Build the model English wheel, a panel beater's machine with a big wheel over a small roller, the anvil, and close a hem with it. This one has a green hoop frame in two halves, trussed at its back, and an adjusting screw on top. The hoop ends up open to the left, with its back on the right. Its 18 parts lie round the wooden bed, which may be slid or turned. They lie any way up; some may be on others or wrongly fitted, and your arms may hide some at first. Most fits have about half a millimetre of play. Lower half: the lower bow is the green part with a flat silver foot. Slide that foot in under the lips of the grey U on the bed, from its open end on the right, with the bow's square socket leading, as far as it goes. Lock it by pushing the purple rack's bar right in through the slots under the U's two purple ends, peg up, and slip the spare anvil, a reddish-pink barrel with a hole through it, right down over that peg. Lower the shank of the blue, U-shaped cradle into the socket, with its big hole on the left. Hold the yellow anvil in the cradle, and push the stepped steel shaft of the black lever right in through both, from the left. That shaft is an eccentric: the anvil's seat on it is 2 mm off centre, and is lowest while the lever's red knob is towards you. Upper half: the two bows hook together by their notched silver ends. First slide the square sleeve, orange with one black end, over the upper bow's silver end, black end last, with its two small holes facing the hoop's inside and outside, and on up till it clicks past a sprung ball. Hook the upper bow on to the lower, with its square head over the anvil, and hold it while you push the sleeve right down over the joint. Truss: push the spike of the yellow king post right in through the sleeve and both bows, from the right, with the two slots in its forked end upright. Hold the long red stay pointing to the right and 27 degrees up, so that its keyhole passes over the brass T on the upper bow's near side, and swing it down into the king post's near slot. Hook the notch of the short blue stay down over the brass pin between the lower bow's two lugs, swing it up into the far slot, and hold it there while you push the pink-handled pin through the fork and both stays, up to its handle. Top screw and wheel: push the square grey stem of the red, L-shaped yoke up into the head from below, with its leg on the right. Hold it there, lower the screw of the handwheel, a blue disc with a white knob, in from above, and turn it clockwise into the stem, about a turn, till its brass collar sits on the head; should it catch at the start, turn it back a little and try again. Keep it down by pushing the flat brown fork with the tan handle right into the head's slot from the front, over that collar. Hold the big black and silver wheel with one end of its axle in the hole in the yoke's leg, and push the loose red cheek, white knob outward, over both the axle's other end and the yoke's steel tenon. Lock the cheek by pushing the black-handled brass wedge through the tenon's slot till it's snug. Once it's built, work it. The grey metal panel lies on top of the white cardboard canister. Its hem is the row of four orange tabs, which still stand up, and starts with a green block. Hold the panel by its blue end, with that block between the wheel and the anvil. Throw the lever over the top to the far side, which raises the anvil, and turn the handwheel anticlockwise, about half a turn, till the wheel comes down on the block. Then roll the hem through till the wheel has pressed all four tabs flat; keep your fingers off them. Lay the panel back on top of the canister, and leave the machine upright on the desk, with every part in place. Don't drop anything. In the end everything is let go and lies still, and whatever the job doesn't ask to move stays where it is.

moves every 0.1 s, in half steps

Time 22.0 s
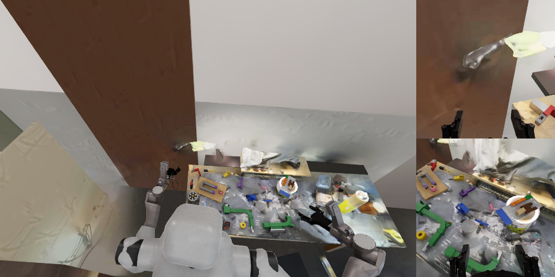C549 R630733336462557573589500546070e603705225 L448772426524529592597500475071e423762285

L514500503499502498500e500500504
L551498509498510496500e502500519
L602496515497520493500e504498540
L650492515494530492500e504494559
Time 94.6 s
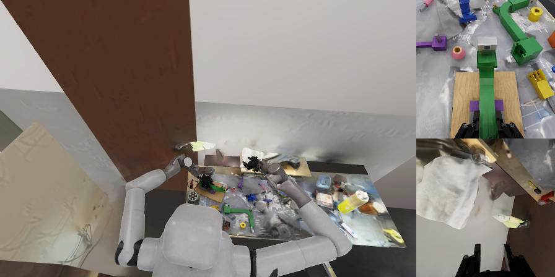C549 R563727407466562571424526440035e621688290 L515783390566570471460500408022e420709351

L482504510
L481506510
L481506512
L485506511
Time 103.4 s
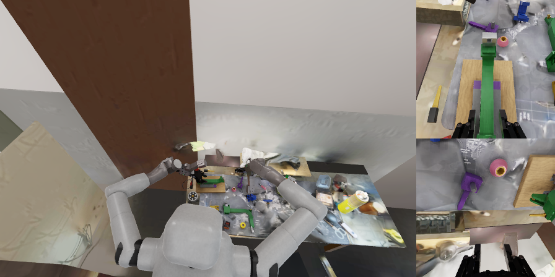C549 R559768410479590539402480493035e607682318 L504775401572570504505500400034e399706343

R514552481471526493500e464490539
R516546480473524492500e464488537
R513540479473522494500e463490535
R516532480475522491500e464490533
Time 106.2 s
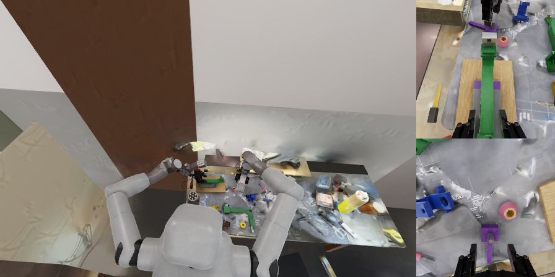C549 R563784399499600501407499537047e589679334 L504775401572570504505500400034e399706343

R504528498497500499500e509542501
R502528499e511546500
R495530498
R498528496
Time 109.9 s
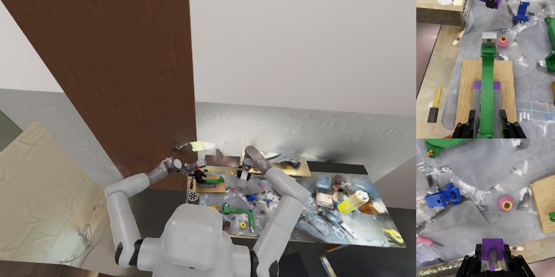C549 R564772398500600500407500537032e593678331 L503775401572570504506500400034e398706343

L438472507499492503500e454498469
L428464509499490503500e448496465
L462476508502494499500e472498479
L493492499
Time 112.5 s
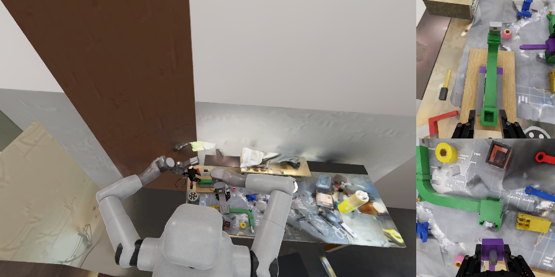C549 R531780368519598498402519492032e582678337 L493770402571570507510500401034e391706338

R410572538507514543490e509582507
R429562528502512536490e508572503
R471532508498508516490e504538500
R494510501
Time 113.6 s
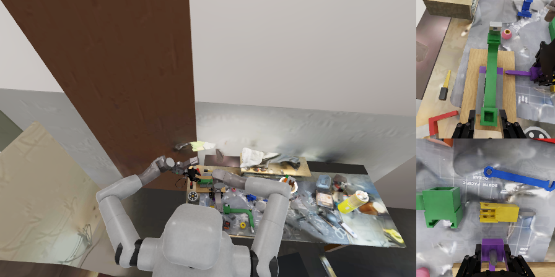C549 R520790373500600500400500500032e583689338 L493770402571570507510500401034e391706338

R501506506e489486505
R501504508e487484505
R504500509
R501500508
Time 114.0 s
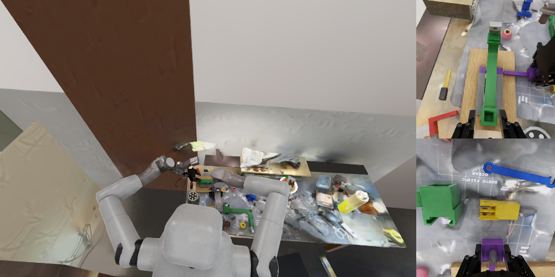C549 R519791374500600500400500499032e581688339 L493770402571570507510500401034e391706338

R501500508
R502500510
R501500508
R499502509
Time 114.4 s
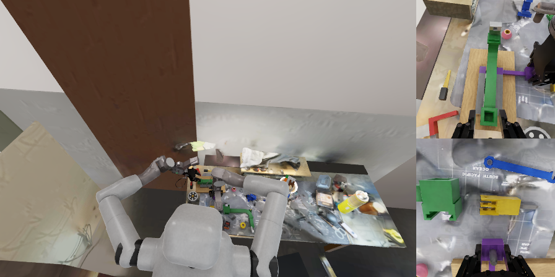C549 R520791376500600500400500499032e580688339 L493770402571570507510500401034e391706338

R499502509
R499500509
R499500509e491490504
R499500509e491490504
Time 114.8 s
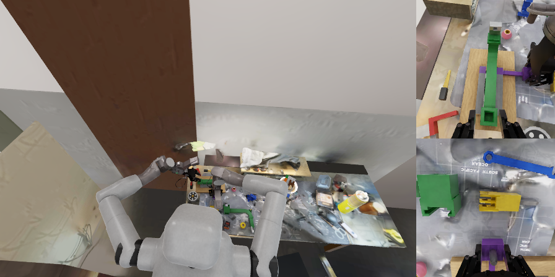C549 R520791377500600500400500499032e579687339 L493770402571570507510500401034e391706338

R500500500
R500500500
hold
hold
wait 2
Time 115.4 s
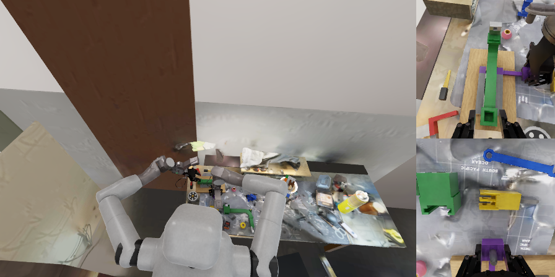C549 R520791378500600500400500499032e579687340 L493770402571570507510500401034e391706338

R501500502500500500508
hold
R501500506
R501500508
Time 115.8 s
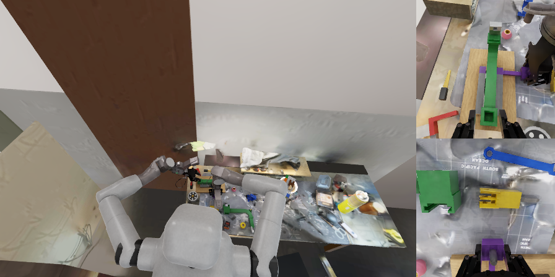C549 R520791378500600500400500499032e578687340 L493770402571570507510500401034e391706338

R501500508
R501500508
R499500509
R499500509
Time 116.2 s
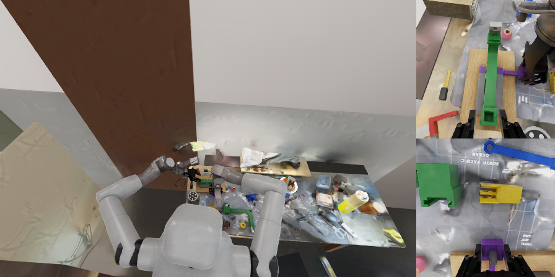C549 R520791380500600500400500499032e578687340 L493770402571570507510500401034e391706338

R499500509
R499500509
R499502509
R499502509
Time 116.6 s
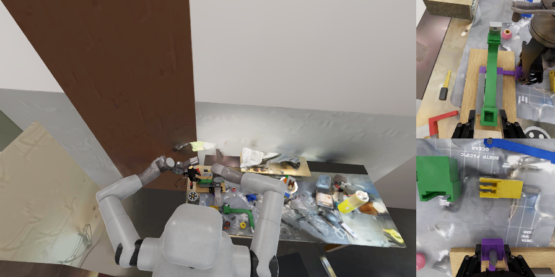C549 R520791382500600500400500499032e577687341 L493770402571570507510500401034e391706338

R499500509
R499500509
R500500511
R500500511
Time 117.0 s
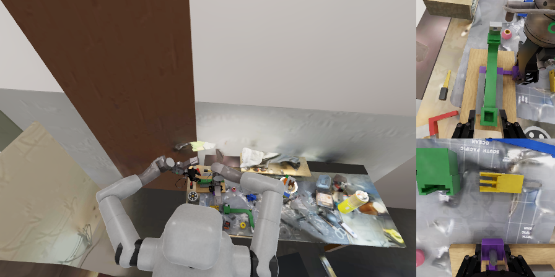C549 R520791384500600500400500499032e576688341 L493770402571570507510500401034e391706338

R499500509
R499502509
R499502509
R499500509
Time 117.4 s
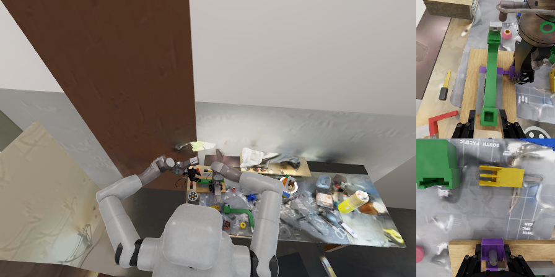C549 R520791386500600500400500499032e575688341 L493770402571570507510500401034e391706338

R499500509
R499500509
R499502509
R500502511
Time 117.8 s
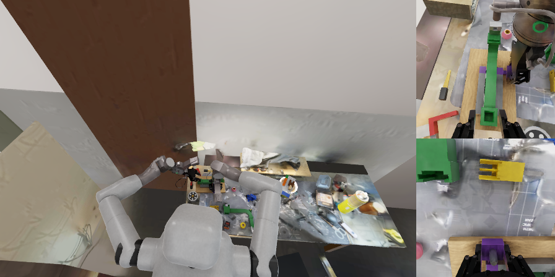C549 R520791388500600500400500499032e574689342 L493770402571570507510500401034e391706338

R499500509
R501500508
R501500508
R500502511
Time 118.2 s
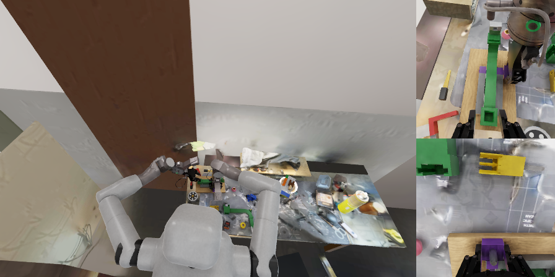C549 R520791389500600500400500499032e573689342 L493770402571570507510500401034e391706338

R500502511
R501500506
R500500500
hold
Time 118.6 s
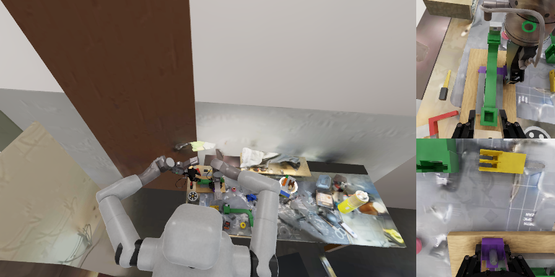C549 R520791390500600500400500499032e572689342 L493770402571570507510500401034e391706338

hold
hold
hold
R500500500500498500514
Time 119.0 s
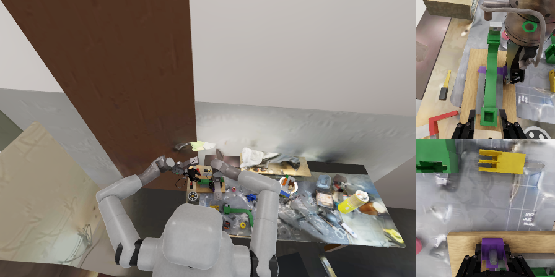C549 R519791390500600500400500499034e572689342 L493770402571570507510500401034e391706338

hold
R501500502500500500508
R501498502
hold
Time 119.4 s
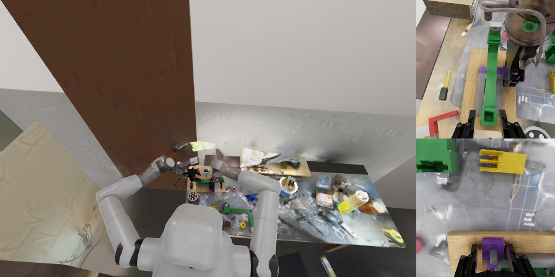C549 R520791390500600500400500499044e572689342 L493770402571570507510500401034e391706338

hold
R500486500
R500472500
R499462503
R501458502
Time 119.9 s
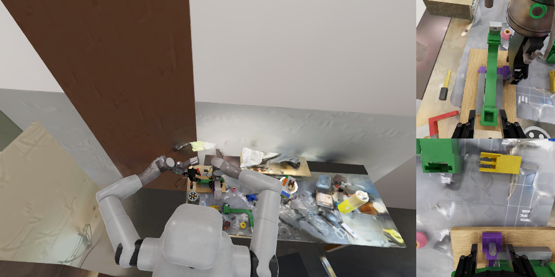C549 R520786390500600499400500499044e573686342 L493770402571570507510500401034e391706338

R501458502
R499458503
R499474503
R501490502
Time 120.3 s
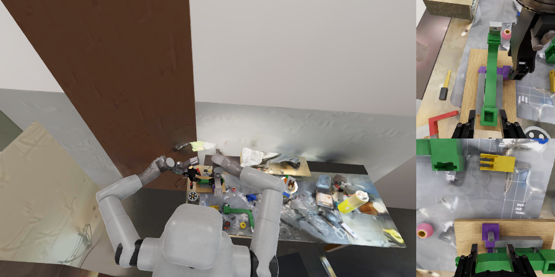C549 R519779390500600500400500499044e574682341 L493770402571570507510500401034e391706338

hold
hold
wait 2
R500460500
R500420500
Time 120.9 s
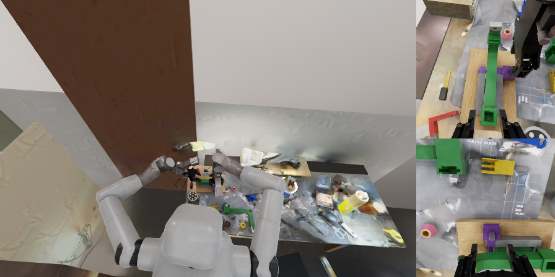C549 R520775389500600499400500499044e574681341 L493770402571570507510500401034e391706338

R499438507
R499478507e495478498
Re494490501
hold
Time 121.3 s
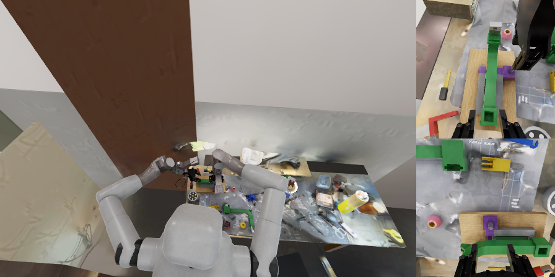C549 R520769390500600500400500499044e575676340 L493770402571570507510500401034e391706338

hold
R539516499497508499500e517504495
R623554487491528495500e560512477
R688584468488544492500e594520460
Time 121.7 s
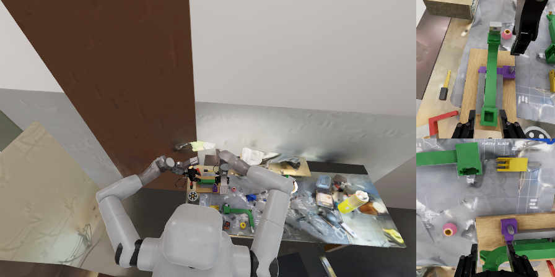C549 R535776388501600497401502512044e581677337 L493770402571570507510500401034e391706338

R662576457488536492500e581518461
R574538470492516497500e537510480
R514508492
hold
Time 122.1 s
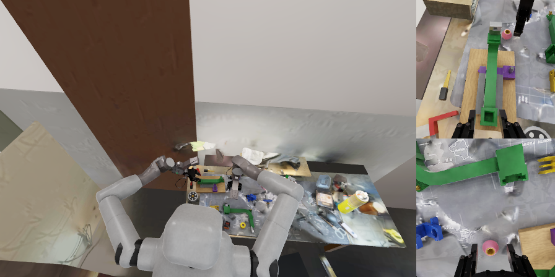C549 R550783384503600492403505523044e590680333 L493770402571570507510500401034e391706338

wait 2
R499504507503496503500e507514497
R500512526509488505500e521542493
R509518537511484506500e529566487
R514516529509490505500e527556486
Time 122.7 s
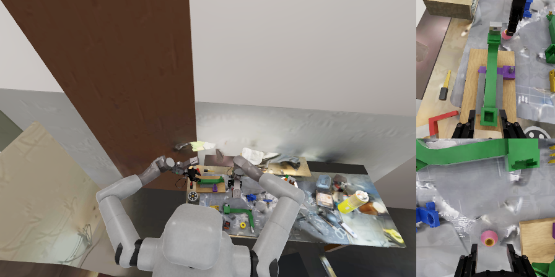C549 R551784390501600499401502514044e593686332 L493770402571570507510500401034e391706338

R509510511e514528492
R501504502
hold
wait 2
R503512501
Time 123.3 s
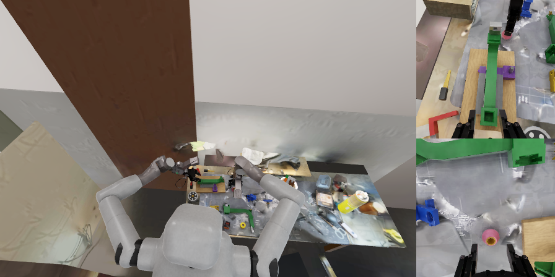C549 R552785391500600499401500513044e594690331 L493770402571570507510500401034e391706338

R503520501
R499524498
R499524498
R500524500
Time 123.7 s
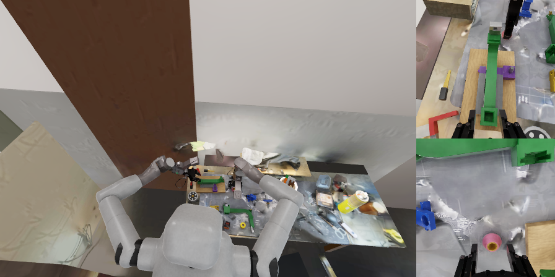C549 R552790391500600500401500513044e594692331 L493770402571570507510500401034e391706338

R500524500
R499526498
R501526497
R501516497
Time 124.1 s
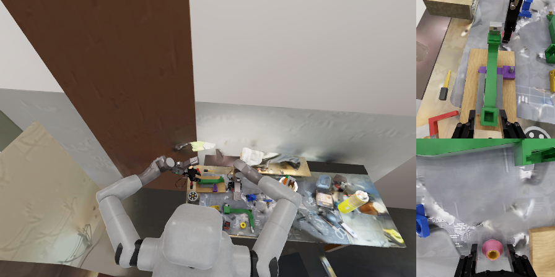C549 R552794391500600500401500513044e593694332 L493770402571570507510500401034e391706338

R502506499
hold
hold
hold
R500502500502500499488
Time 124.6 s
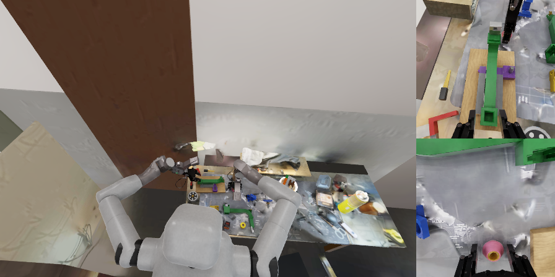C549 R552794391501600500401501514042e593694332 L493770402571570507510500401034e391706338

R499502498502500499488
R498502496500500500478
R499502498500500500484
R500502500500500500487
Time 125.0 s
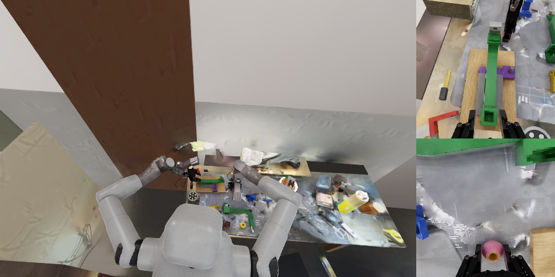C549 R552794391501600500401501513032e593694332 L493770402571570507510500401034e391706338

R502502499500500500487
R502502499500500500487
R501498497
R501494497
R500476500
R501460502
R500452504
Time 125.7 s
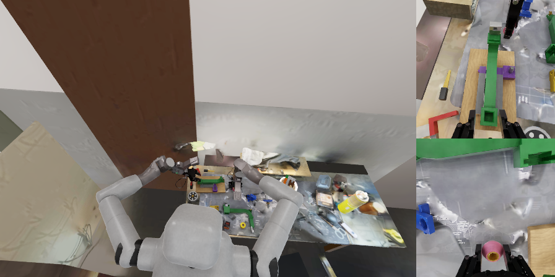C549 R552790390501600500401501514032e594692331 L493770402571570507510500401034e391706338

R499452503
R497452503
R499452503e501462497
R499450503e499458498
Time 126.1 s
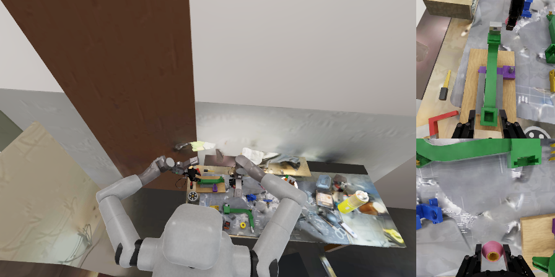C549 R552781390500600500401500514032e595686330 L493770402571570507510500401034e391706338

R502450504
R500470504
R499490503
hold
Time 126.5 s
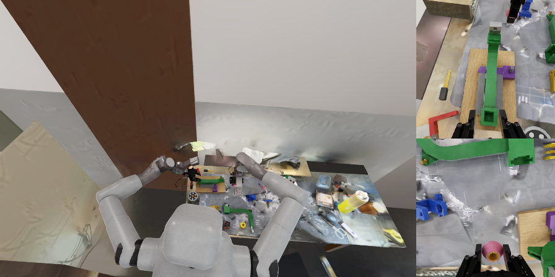C549 R552776391501600500401501514032e595683330 L493770402571570507510500401034e391706338

hold
R483498492498498501490e497500503
R451496477496494502490e489502509
R439494474496492502490e485504511
R463496485498494501490e490502507
